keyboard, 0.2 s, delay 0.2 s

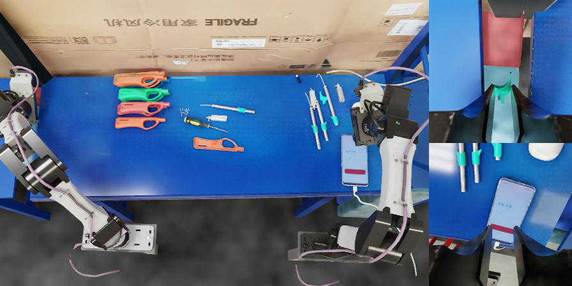R 399 1190 357, -9 92 39, 98 1 22, 27. L -575 1337 481, -10 77 63, 99 13 0, 20. Camera 1326, 0 96 27, 100 0 0

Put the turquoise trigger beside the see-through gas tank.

L> d19 r19 s9 k1 e2 x20
